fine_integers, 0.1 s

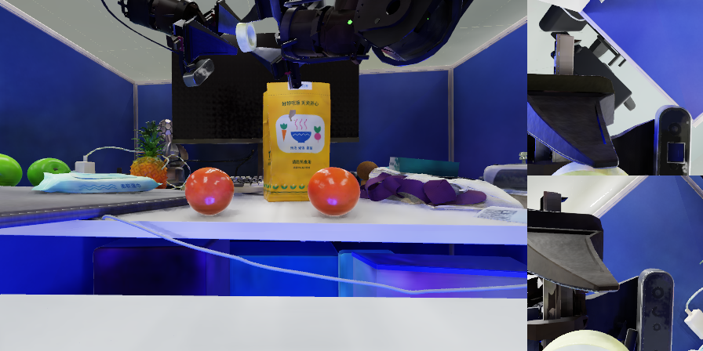R 325 5 294, 57 76 32, 69 -23 -69, 43. L 334 29 297, -3 -94 -35, 64 -29 71, 74. Camera -72 -25 66, 100 3 -1, 3 -100 -1
32507,523,29430,-13368,-758,-12083,4295,33429,2863,29679,18512,6465,-4875,7396

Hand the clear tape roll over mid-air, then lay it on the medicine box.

32692,-2916,29457,-13640,-663,-12034,0,33270,5398,30873,18413,6399,-5019,8257
